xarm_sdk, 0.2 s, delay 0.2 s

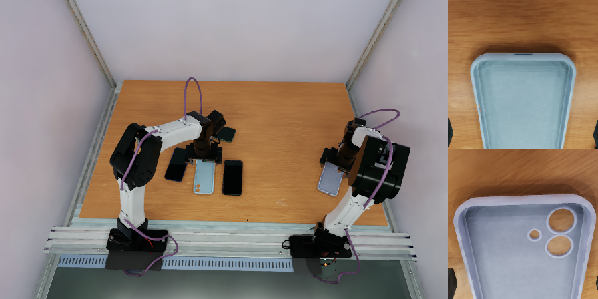R 288 -409 21, 1 -1 -100, -45 -89 0, 92. L 292 100 46, 0 0 -100, 0 -100 0, 91. Camera -197 4 928, 53 2 -85, 3 -100 0
right.set_servo_cartesian([288.4, -409.3, 21.1, 179.9, -0.9, -26.7])
right.set_gripper_position(846)
left.set_servo_cartesian([291.9, 99.6, 46.0, -179.9, 0.0, -0.2])
left.set_gripper_position(841)

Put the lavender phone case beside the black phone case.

right.set_servo_cartesian([287.3, -409.1, 14.9, 179.7, -0.4, -26.2])
right.set_gripper_position(850)
left.set_servo_cartesian([284.1, 125.0, 107.2, -180.7, -10.0, -2.1])
left.set_gripper_position(850)
